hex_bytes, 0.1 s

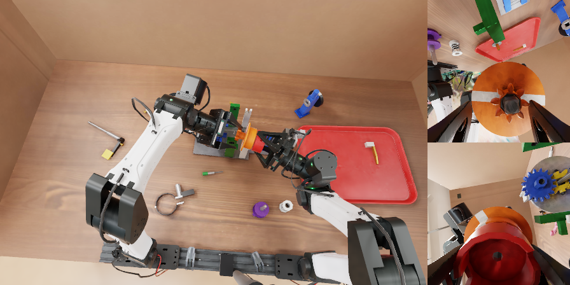R 140 650 288, -84 -3 55, -13 98 -16, 63. L 73 639 296, 84 54 -10, 31 -32 90, 59. Camera 868, 1 92 40, 100 -2 0

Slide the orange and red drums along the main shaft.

8008008008008008007F68058077D58018068095E1
